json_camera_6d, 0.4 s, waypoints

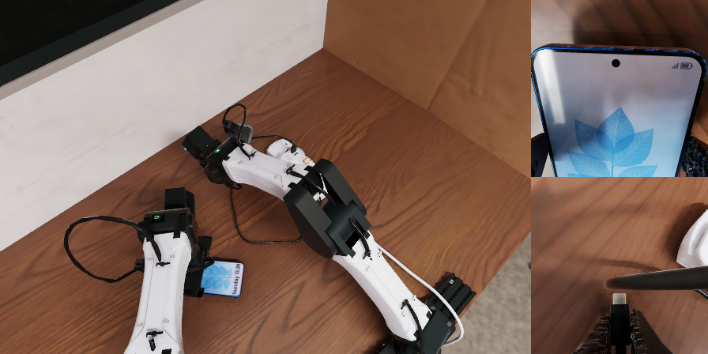R -58 -48 902, 21 -19 96, 97 17 -18, 11. L -151 214 749, 1 55 84, 10 -83 54, 76. Camera 784, -1 -51 -86
{"right": {"position": [-0.058, -0.048, 0.902], "rotation": [0.128, -0.968, -0.216, 0.969, 0.169, -0.181], "gripper": 0.011}, "left": {"position": [-0.151, 0.214, 0.749], "rotation": [-0.995, -0.077, 0.062, 0.098, -0.833, 0.544], "gripper": 0.076}}

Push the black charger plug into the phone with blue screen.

{"right": {"position": [-0.058, -0.017, 0.837], "rotation": [-0.047, -0.971, -0.232, 0.999, -0.044, -0.015], "gripper": 0.000}, "left": {"position": [-0.147, 0.201, 0.754], "rotation": [-0.886, -0.392, 0.249, 0.464, -0.759, 0.457], "gripper": 0.060}}
